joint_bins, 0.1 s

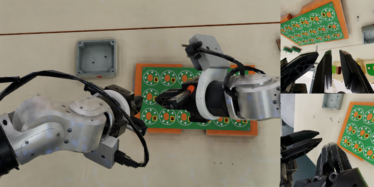R joints -60 -33 19 16 99 79 -12, 307 3 119, 17 76 -63, 51 -61 -61, 1. L joints -106 61 -97 -13 41 -32 -37, 308 48 120, 41 -27 -87, 42 90 -8, 14. Camera 163 -12 690, 26 9 -96, 1 -100 -8

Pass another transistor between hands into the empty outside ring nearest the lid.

140 128 125 110 134 117 111 0 133 121 125 144 127 126 129 44
